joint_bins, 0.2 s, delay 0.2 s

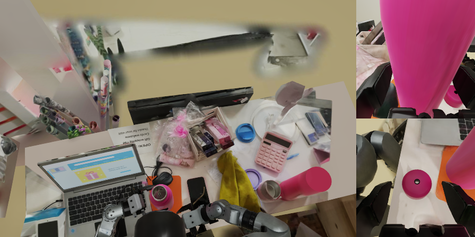R joints -29 -66 60 -28 16 3 38, 106 -43 41, -17 75 -64, 97 22 0, 72. L joints 0 35 -6 -30 -26 13 -58, 188 22 138, 22 -97 -11, -98 -22 1, 74. Camera 67 -31 1123, 39 -3 -92, -9 -100 -1

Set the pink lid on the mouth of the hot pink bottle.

128 131 129 130 126 129 127 225 128 128 128 128 128 128 128 106
